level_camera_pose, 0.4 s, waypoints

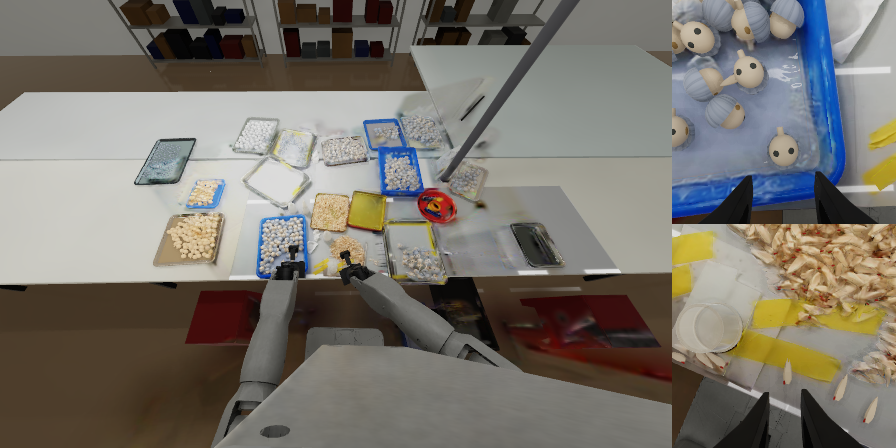R 54 945 248, -20 93 32, 92 6 39, 19. L -183 923 268, 1 92 40, 100 0 -2, 36. Base. Head 0 62. Camera 983, 0 88 48, 100 0 0
R513736312480593532592506539019 L454731317501592540600500498036 B500500500 E500500

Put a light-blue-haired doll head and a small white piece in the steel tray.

R516738314481593533592505538020 L454734318501592540600500498036
